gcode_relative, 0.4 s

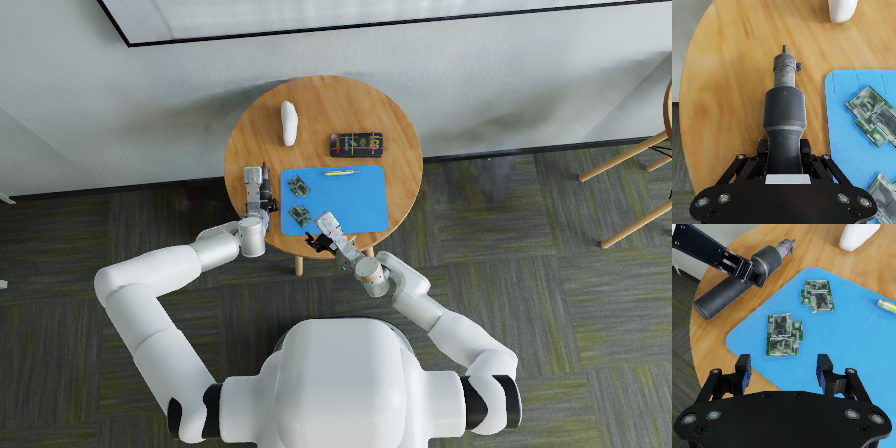R 427 53 72, 65 52 -56, 62 -78 0, 51. L 535 208 20, 64 1 -77, 2 -100 0, 29. Camera 51 -5 1319, 30 1 -95, -3 -100 -2

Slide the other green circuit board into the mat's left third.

T1 G91 G1 X-3.6 Y-2.7 Z1.9 A0.0 B0.0 C0.0 S50.3
T2 G91 G1 X0.0 Y0.0 Z0.0 A0.0 B0.0 C0.0 S0.0
